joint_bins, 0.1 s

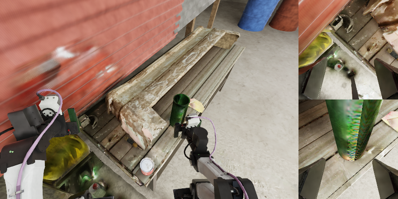R joints -4 64 11 40 -10 -1, 330 -245 113, 97 10 -22, 10 -99 -3, 87. L joints 15 58 74 -51 13 9, 275 291 309, 84 0 -55, 0 -100 -1, 87. Camera -72 -33 823, 65 -5 -76, -9 -100 -2

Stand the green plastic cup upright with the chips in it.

done
